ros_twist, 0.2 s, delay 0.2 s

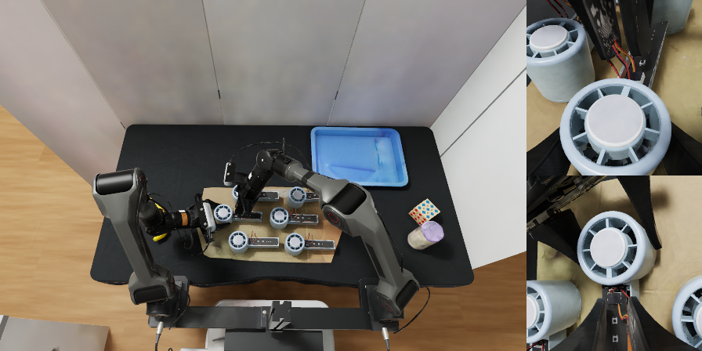R 259 114 71, -33 43 -84, 93 -1 -37, 13. L 250 165 30, 30 -80 -52, -95 -32 -4, 59. Camera -110 30 1013, 46 1 -89, 2 -100 0

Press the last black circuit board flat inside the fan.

right_twist: {linear: {x: 0.000, y: 0.000, z: 0.002}, angular: {x: 0.00, y: 0.00, z: 0.00}}
right_gripper: {position: 0.013}
left_twist: {linear: {x: 0.000, y: 0.000, z: 0.000}, angular: {x: 0.00, y: 0.00, z: 0.00}}
left_gripper: {position: 0.018}
